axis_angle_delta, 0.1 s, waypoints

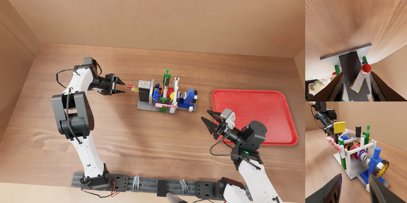R 288 -163 181, 63 76 -17, 77 -64 0, 39. L 440 227 80, 18 -72 -67, 96 -3 29, 38. Camera 36 57 868, 40 1 -92, 7 -100 2

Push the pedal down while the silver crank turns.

right position: 0.0 0.0 0.0; rotation: -0.28 0.74 -0.62 0.4; gripper: 4.0
left position: 0.7 0.3 2.1; rotation: 0.30 -0.94 -0.14 5.0; gripper: 3.9
